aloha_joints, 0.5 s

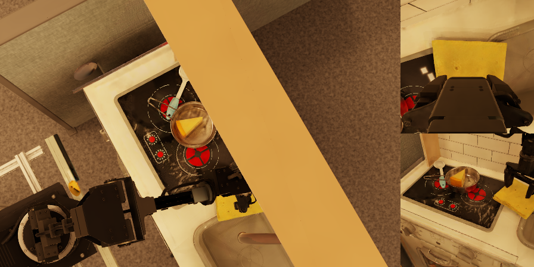R joints -14 31 0 0 58 2, 373 -93 36, -2 0 -100, -28 -96 1, 56. Camera 273 -112 1296, 7 12 -99, 89 -46 0
[-0.238, 0.543, -0.006, 0.006, 1.007, 0.033, 1.00]

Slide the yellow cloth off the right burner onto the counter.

[-0.243, 0.472, 0.198, 0.019, 0.860, -0.048, 1.00]
